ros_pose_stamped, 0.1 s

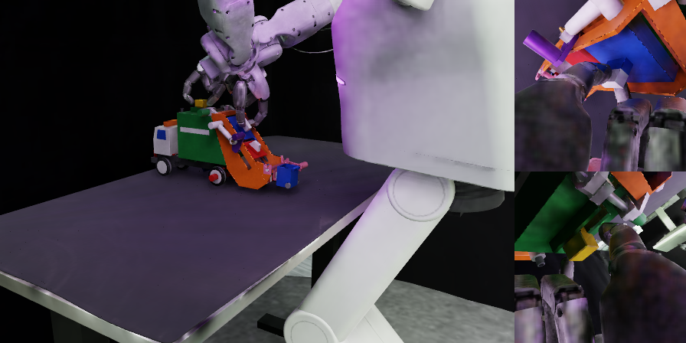R 553 10 196, -3 51 -86, -100 -4 1, 44, tips -43 -68 202, -39 -120 200, -18 -75 99, 1 -78 91, 19 -87 80. L 421 8 150, 34 2 -94, 4 -100 -1, 10, tips -39 86 193, -38 104 193, -17 75 101, 3 76 93, 21 82 84. Camera -227 922 338, 54 -80 -26, -83 -56 0
right_pose: {position: {x: 0.5530, y: 0.0102, z: 0.1961}, orientation: {x: -0.694, y: 0.670, z: 0.194, w: 0.177}}
right_gripper: {position: 0.0440}
right_thumb: {thumb_x: -0.0432, thumb_y: -0.0678, thumb_z: 0.2016}
right_index: {index_x: -0.0393, index_y: -0.1201, index_z: 0.2000}
right_middle: {middle_x: -0.0175, middle_y: -0.0748, middle_z: 0.0992}
right_ring: {ring_x: 0.0011, ring_y: -0.0785, ring_z: 0.0906}
right_little: {little_x: 0.0193, little_y: -0.0868, little_z: 0.0801}
left_pose: {position: {x: 0.4208, y: 0.0076, z: 0.1498}, orientation: {x: -0.984, y: -0.019, z: -0.175, w: 0.006}}
left_gripper: {position: 0.0101}
left_thumb: {thumb_x: -0.0391, thumb_y: 0.0861, thumb_z: 0.1926}
left_index: {index_x: -0.0384, index_y: 0.1039, index_z: 0.1928}
left_middle: {middle_x: -0.0166, middle_y: 0.0747, middle_z: 0.1007}
left_ring: {ring_x: 0.0028, ring_y: 0.0755, ring_z: 0.0927}
left_little: {little_x: 0.0206, little_y: 0.0825, little_z: 0.0841}

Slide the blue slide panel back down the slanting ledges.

right_pose: {position: {x: 0.5528, y: 0.0114, z: 0.1945}, orientation: {x: -0.694, y: 0.671, z: 0.195, w: 0.177}}
right_gripper: {position: 0.0471}
right_thumb: {thumb_x: -0.0431, thumb_y: -0.0683, thumb_z: 0.2015}
right_index: {index_x: -0.0391, index_y: -0.1195, index_z: 0.1999}
left_pose: {position: {x: 0.4209, y: 0.0076, z: 0.1499}, orientation: {x: -0.984, y: -0.019, z: -0.175, w: 0.006}}
left_gripper: {position: 0.0000}
left_thumb: {thumb_x: -0.0391, thumb_y: 0.0860, thumb_z: 0.1926}
left_index: {index_x: -0.0383, index_y: 0.1035, index_z: 0.1926}
